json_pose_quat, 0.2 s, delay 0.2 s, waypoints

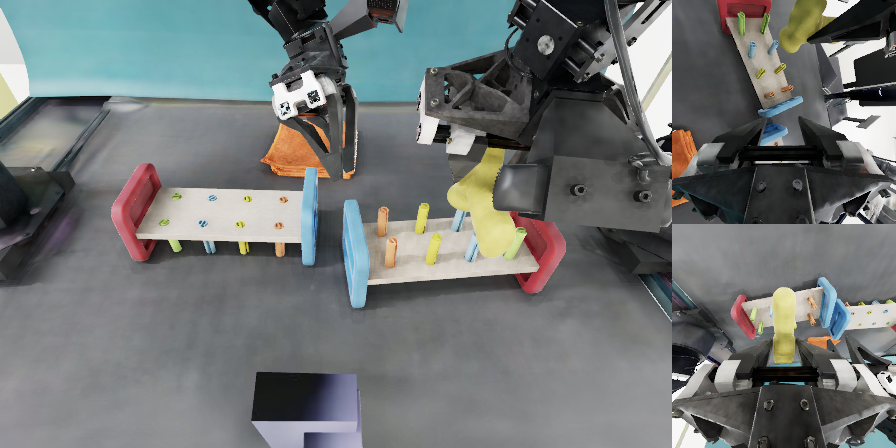R -106 -142 185, 34 0 -94, 11 99 4, 37. L -36 -16 144, -53 -36 -77, -85 26 46, 54. Camera -392 7 398, 72 -3 -70, -3 -100 2
{"right": {"position": [-0.106, -0.142, 0.185], "rotation": [0.173, 0.058, 0.983, 0.012], "gripper": 0.037}, "left": {"position": [-0.036, -0.016, 0.144], "rotation": [0.336, 0.607, -0.719, -0.037], "gripper": 0.054}}

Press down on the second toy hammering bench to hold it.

{"right": {"position": [-0.106, -0.187, 0.189], "rotation": [0.207, -0.003, 0.978, 0.010], "gripper": 0.000}, "left": {"position": [-0.047, -0.021, 0.137], "rotation": [0.389, 0.521, -0.757, 0.072]}}
